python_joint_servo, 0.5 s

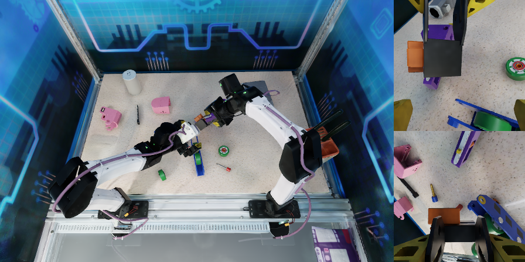R joints 28 98 85 -51 -21 73, 336 -56 183, 20 52 -83, -57 -63 -53, 40. L joints -44 77 36 11 4 18, 274 21 145, 57 -65 -50, -81 -53 -24, 89. Camera -164 -8 951, 49 1 -87, 0 -100 -2
right.servo_j([0.492, 1.705, 1.489, -0.883, -0.365, 1.270])
right.gripper.move(0.040)
left.servo_j([-0.775, 1.339, 0.627, 0.197, 0.068, 0.311])
left.gripper.move(0.089)

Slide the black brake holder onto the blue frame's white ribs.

right.servo_j([0.447, 1.815, 1.610, -1.095, -0.461, 1.349])
right.gripper.move(0.027)
left.servo_j([-0.792, 1.410, 0.621, 0.385, 0.014, 0.335])
